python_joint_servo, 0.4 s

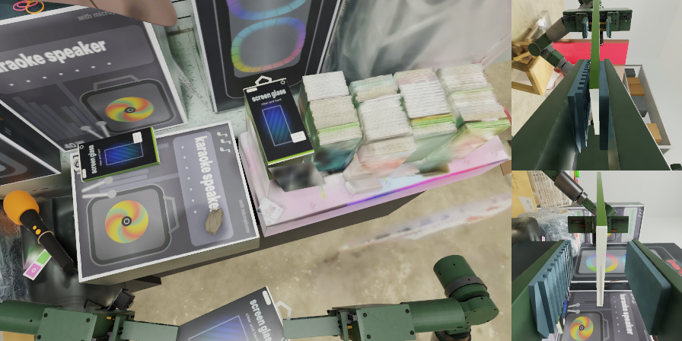R joints 127 -72 -86 -109 100 83 -123, 475 -156 147, 18 98 0, 1 0 100, 36. L joints -129 -103 98 -98 -91 98 -49, 513 18 149, -36 -93 0, 0 -1 100, 6. Torso joints 349. Base. Camera 526 -116 713, 33 -9 -94, -26 -97 0
right.servo_j([2.222, -1.262, -1.495, -1.895, 1.738, 1.445, -2.140])
right.gripper.move(0.036)
left.servo_j([-2.248, -1.800, 1.709, -1.711, -1.594, 1.717, -0.858])
left.gripper.move(0.006)
torso.move(0.349)
base.move(0.000, 0.000, 0.000)

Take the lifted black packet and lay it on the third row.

right.servo_j([2.226, -1.270, -1.505, -1.893, 1.727, 1.439, -2.139])
left.servo_j([-2.248, -1.776, 1.748, -1.707, -1.611, 1.674, -0.849])
left.gripper.move(0.000)
